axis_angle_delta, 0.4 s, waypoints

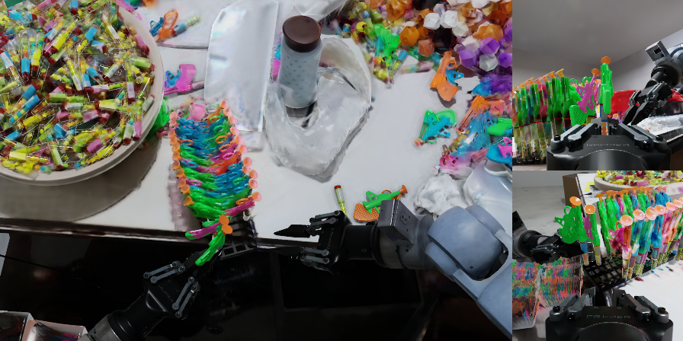R 528 26 44, 14 83 -53, 99 -17 0, 26. L 504 120 52, 65 -69 32, -68 -72 -14, 10. Camera 112 24 1093, 46 4 -89, 9 -100 0

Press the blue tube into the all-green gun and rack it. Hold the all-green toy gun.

right position: 0.1 -0.1 0.0; rotation: 0.55 -0.29 -0.78 0.2; gripper: 2.5
left position: 0.2 0.2 -0.2; gripper: 0.0
